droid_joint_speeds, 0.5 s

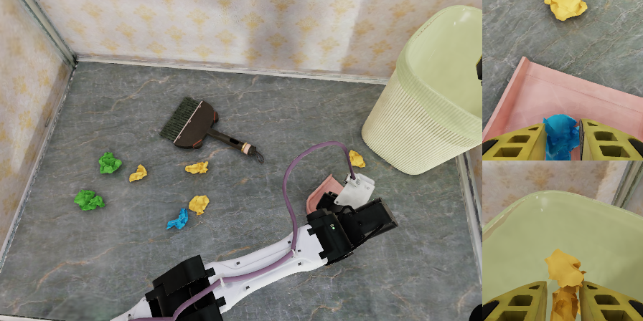R joints -10 112 126 -46 1 0, 540 -400 345, 83 -15 -53, -18 -98 0, 18. L joints -58 149 133 -40 -24 -29, 356 -217 42, 59 -25 -77, -40 -92 0, 20. Camera 142 -1 757, 39 4 -92, 9 -100 0

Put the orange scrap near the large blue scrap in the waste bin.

[0.00, 0.00, 0.00, 0.00, 0.01, 0.01, 0.30, 0.00, 0.01, 0.02, -0.01, 0.00, 0.00, 0.63]
